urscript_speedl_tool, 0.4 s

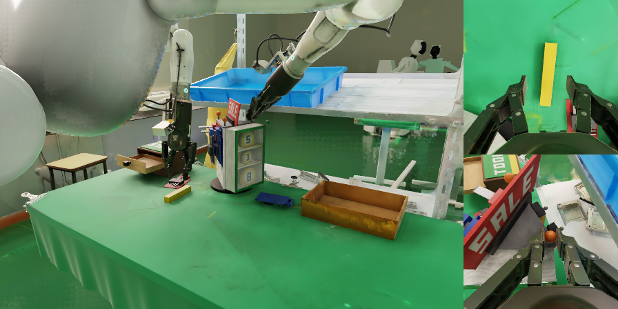R 67 174 1055, -44 65 61, 78 -6 63, 16. L -174 352 951, -5 97 -24, -91 6 42, 55. Camera 422, 0 28 96, 100 0 0

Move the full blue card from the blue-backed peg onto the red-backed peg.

speedl(in_tool([0.000, 0.000, 0.000, 0.00, 0.00, 0.00]), a=5) # right
rq_move(215) # right
speedl(in_tool([-0.005, -0.012, -0.027, 0.49, 0.13, -0.46]), a=5) # left
rq_move(106) # left
